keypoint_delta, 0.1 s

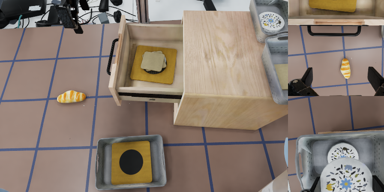R 383 358 472, 0 100 -1, -8 -1 -100, 81. L -195 383 419, 0 100 0, -8 0 -100, 88. Camera 807, -5 91 42, 100 5 0

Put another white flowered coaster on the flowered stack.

R495501501500500494501500505 L500500500500500496500500505
